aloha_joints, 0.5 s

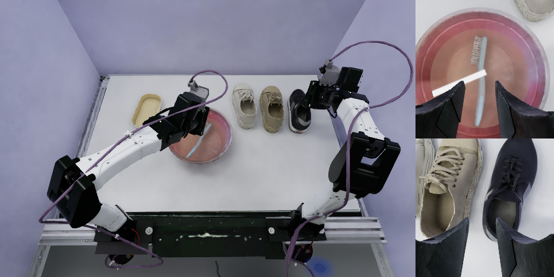R joints -19 102 82 -24 -23 -7, 464 -391 158, 75 17 -64, 6 -98 -18, 33. L joints -41 89 71 -21 -14 -12, 346 43 182, 73 -32 -61, -39 -92 2, 38. Camera -111 12 849, 50 0 -86, 0 -100 0
[-0.710, 1.556, 1.241, -0.364, -0.237, -0.214, 0.44, -0.326, 1.774, 1.432, -0.422, -0.399, -0.125, 0.38]

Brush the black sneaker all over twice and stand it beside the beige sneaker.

[-0.710, 1.551, 1.251, -0.375, -0.232, -0.212, 0.45, -0.329, 1.758, 1.440, -0.477, -0.401, -0.111, 0.38]
